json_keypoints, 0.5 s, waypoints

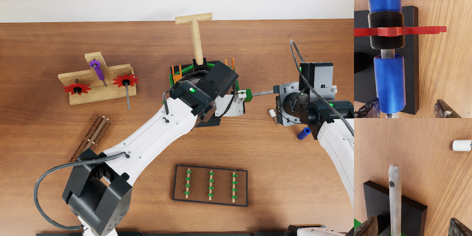R 368 -222 153, 53 10 -84, -82 -16 -54, 50. L 356 -31 141, 39 -18 -90, -92 -8 -38, 39. Camera 25 41 881, 37 2 -93, 0 -100 -2
{"right": {"points": [304.3, -233.8, 253.9, 397.4, -216.0, 172.3, 339.4, -227.4, 134.0]}, "left": {"points": [308.8, -9.4, 249.3, 328.5, -33.1, 129.6, 383.0, -28.2, 152.2]}}

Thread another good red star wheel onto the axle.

{"right": {"points": [298.4, -267.1, 264.0, 385.0, -249.2, 175.6, 329.3, -277.9, 143.3]}, "left": {"points": [334.3, 54.2, 317.4, 360.4, 30.8, 200.8, 398.9, 36.7, 215.7]}}
